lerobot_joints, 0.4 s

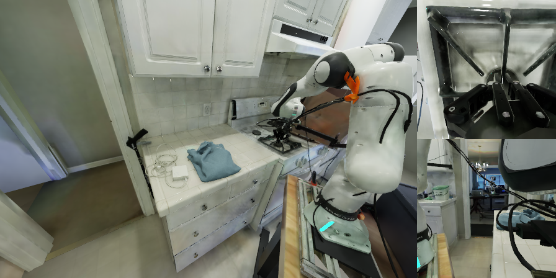R joints -17 19 -46 -128 21 139 42, 241 -476 27, -2 3 -100, 88 -48 -4, 9. Camera 317 564 527, 40 -77 -50, -87 -49 6
{"j1.pos": -17.2, "j2.pos": 19.4, "j3.pos": -45.7, "j4.pos": -128.0, "j5.pos": 20.9, "j6.pos": 138.6, "j7.pos": 42.3, "grip.pos": 11}

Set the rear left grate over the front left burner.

{"j1.pos": -17.3, "j2.pos": 18.7, "j3.pos": -47.1, "j4.pos": -124.5, "j5.pos": 19.8, "j6.pos": 136.5, "j7.pos": 44.0, "grip.pos": 0}
